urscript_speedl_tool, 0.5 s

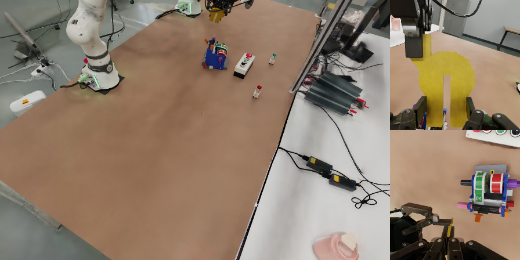R 203 532 1202, -10 88 47, -22 44 -87, 5. L 156 586 1254, -25 39 -89, -96 -21 18, 58. Camera 863, 5 80 60, 100 -6 0

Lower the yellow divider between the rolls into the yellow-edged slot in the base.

speedl(in_tool([0.002, -0.001, 0.000, 0.00, 0.00, 0.00]), a=5) # right
rq_move(255) # right
speedl(in_tool([0.000, 0.001, 0.000, 0.00, 0.00, 0.00]), a=5) # left
rq_move(41) # left
